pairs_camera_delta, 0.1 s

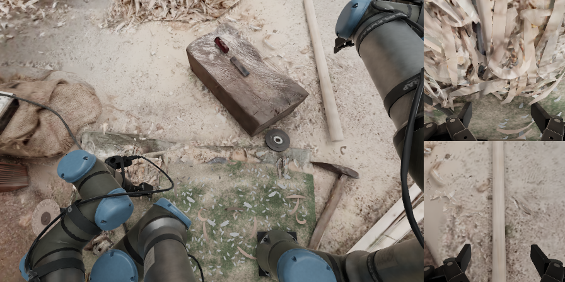R 484 -322 679, 1 3 100, 100 1 -1, 88. L -265 209 692, 14 49 86, 97 -23 -3, 88. Camera 752, 0 -28 -96

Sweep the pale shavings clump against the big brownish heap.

R: position x=+0 y=+0 z=+0 | L: position x=-9 y=-12 z=+11 rotation rx=+0.5 ry=+0.0 rz=+0.6
